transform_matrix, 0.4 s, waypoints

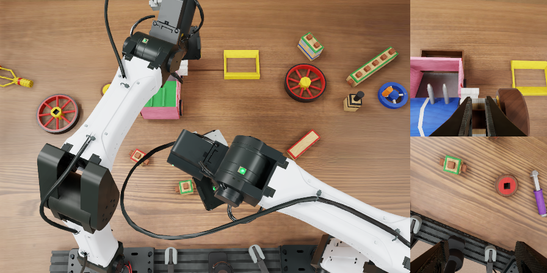R 148 -6 226, 12 7 -99, 41 -91 -1, 55. L 484 75 223, 65 -8 -75, 0 -99 11, 13. Camera 20 23 905, 32 0 -95, -2 -100 -1
right matrix: 0.903 0.412 0.122 0.148 0.407 -0.911 0.069 -0.006 0.140 -0.012 -0.990 0.226; gripper: 0.055
left matrix: 0.758 -0.002 0.652 0.484 0.070 -0.994 -0.083 0.075 0.648 0.109 -0.754 0.223; gripper: 0.013

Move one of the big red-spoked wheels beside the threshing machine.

right gripper: 0.056
left matrix: 0.720 -0.003 0.694 0.485 0.008 -1.000 -0.013 0.083 0.694 0.015 -0.720 0.206; gripper: 0.000
